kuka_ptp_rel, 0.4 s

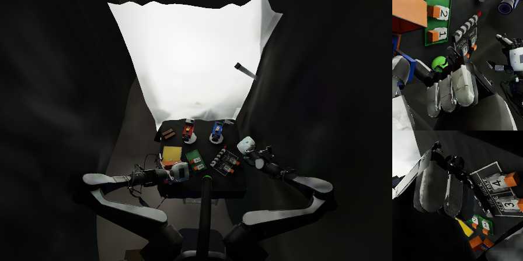R joints -35 -39 45 -127 -17 44, 424 -270 91, 0 1 -100, -92 -40 0, 97, tips 26 133 65, 32 7 74, 20 72 4, 37 72 -9, 51 70 -22. L joints 47 -37 34 45 -34 65, 309 125 80, 0 -1 -100, 13 -99 1, 6, tips 28 -88 78, 26 -55 80, 14 -73 20, 29 -74 7, 44 -78 -6. Camera -118 18 1182, 54 2 -84, 1 -100 -1

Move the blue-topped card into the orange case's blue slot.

L: PTP_REL {A1 1.83, A2 -1.74, A3 1.58, A4 -1.84, A5 -1.15, A6 2.32}
L: GRIP(0.0)
